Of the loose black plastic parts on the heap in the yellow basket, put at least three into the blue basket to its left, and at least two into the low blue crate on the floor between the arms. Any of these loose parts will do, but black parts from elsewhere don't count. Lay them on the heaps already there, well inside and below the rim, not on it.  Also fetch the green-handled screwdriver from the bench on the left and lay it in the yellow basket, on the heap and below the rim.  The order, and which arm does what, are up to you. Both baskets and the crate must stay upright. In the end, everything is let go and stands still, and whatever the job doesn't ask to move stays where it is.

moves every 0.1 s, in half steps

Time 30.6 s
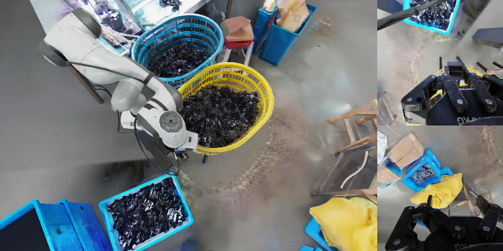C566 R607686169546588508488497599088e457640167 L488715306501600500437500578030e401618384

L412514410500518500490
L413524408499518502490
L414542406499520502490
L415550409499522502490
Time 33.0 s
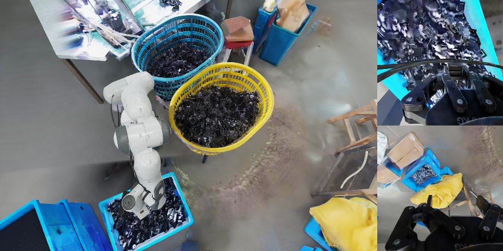C566 R607686169546588508488497599088e457640167 L431833254500600501511499599030e458675314

L499632490498516499490
L500614491498514499490
L498596492498512499490
L502568492498510499490
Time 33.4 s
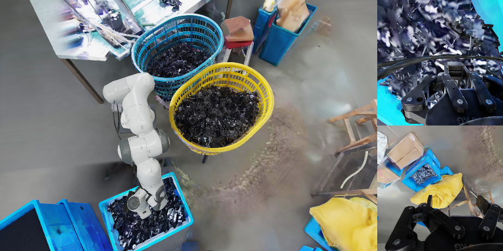C566 R607686169546588508488497599088e457640167 L431855254501600501521499598030e455695310

L502554496499508502490
L499534497
L499520497500502500490
L497508496
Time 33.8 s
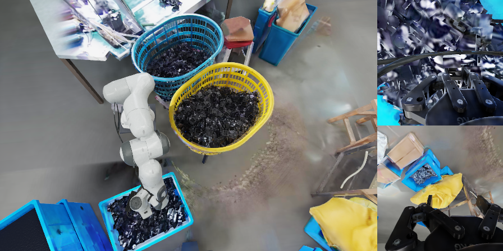C566 R607686169546588508488497599088e457640167 L431861253500600500524500597030e454702310

L496504498
hold
hold
hold
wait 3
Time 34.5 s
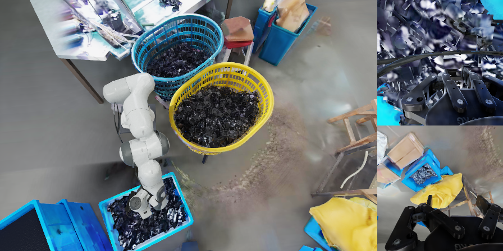C566 R607686169546588508488497599088e457640167 L431862253500600500524500597030e454702310

L500498500499500502519
L500498500500500500519
L502476501500496500519
L501454503500494500513
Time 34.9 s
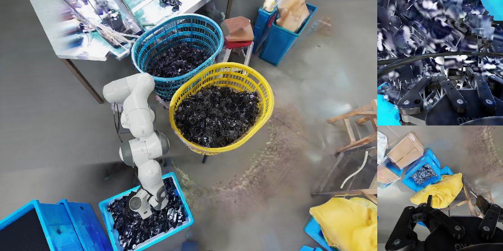C566 R607686169546588508488497599088e457640167 L431859253500600500522500598047e454700310

L501416503500490500500
L502398505500486500500
L502378508502482501500
L501370510502480501500
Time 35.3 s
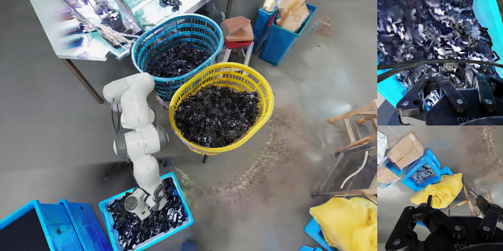C566 R607686169546588508488497599088e457640167 L431838252500600499510501599049e454680312

L506362514503482499500
L508362518502482501500
L511364522502482501500
L517368523502484501500
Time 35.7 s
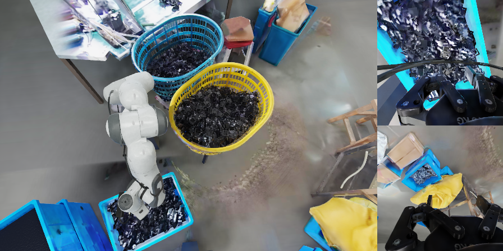C566 R607686169546588508488497599088e457640167 L433810254500600499496501600049e456656322

L520368527502482501500
L520366527502478501500
L526370532503478499500
L528374533503478499500
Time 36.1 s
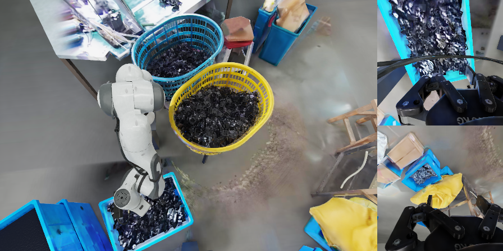C566 R607686169546588508488497599088e457640167 L438783257501600499480501598049e453636338

L528376536502480501500
L530378537502480501500
L535376541502480501500
L535374541502480501500
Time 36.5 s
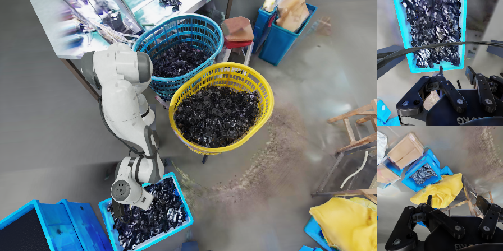C566 R607686169546588508488497599088e457640167 L445757263500600499464501593049e441621357

L539378546502480501500
L544384549502480501500
L550392554502476501500
L561394560502474501500
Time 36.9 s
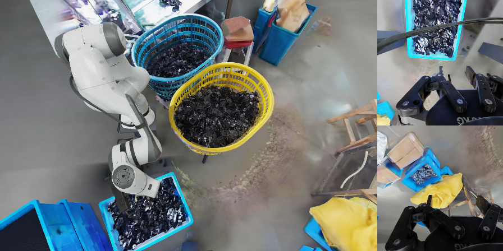C566 R607686169546588508488497599088e457640167 L455732272500600500448500586049e420615374

L570408567500476500500
L573420571500478500500
L583440581502478501500
L591452588502480501500
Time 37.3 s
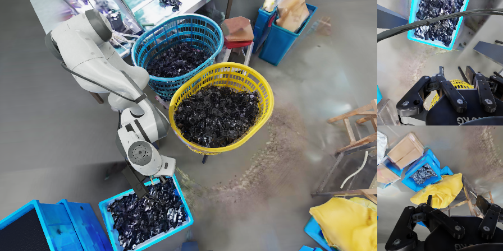C566 R607686169546588508488497599088e457640167 L472716287500600499434501575049e409616383

L598474592502480501500
L595490590502480501500
L597500591503480499500
L602498593501480498500
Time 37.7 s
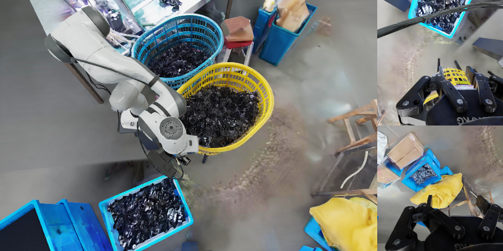C566 R607686169546588508488497599088e457640167 L493713305500600500423500564049e408616384

L600502592501480498500
L596506588500478500500
L591514583502482501500
L590518578502486501500
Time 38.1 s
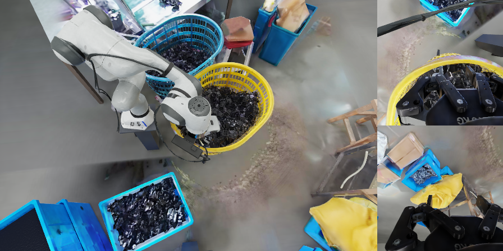C566 R607686169546588508488497599088e457640167 L513715323500600499415500552049e413615383

L574520565503488499500
L563520556501488498500
L542516541500492500500
L531512530502494501500
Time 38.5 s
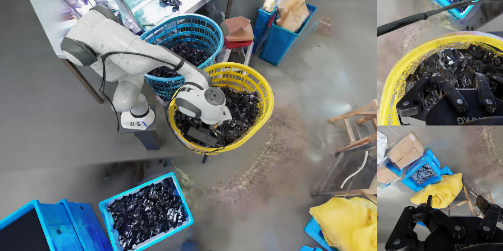C566 R607686169546588508488497599088e457640167 L525718333500600499411501545049e420614381

L514506512
L504502505
L496500503
L497500505
L497500505
L498500504
L498500504
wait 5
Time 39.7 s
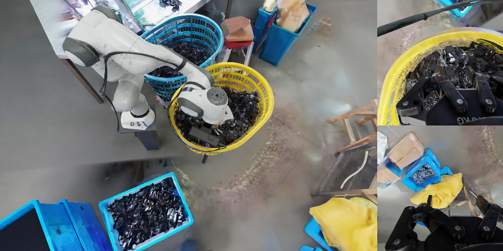C566 R607686169546588508488497599088e457640167 L526718334500600500411500545049e422614381

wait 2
L510500503500510500500
L520500506500520500500
L535502510498532499500
L546504511499540502500
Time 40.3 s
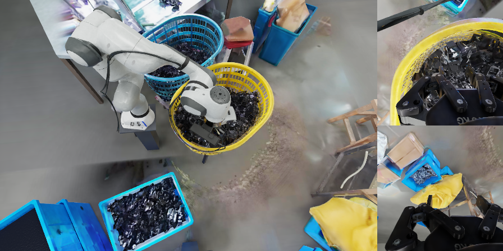C566 R607686169546588508488497599088e457640167 L530718336501600500420500560049e425614381

L554502513499548502500
L559500513499554502500
L559500516500556500500
L559500516500558500500
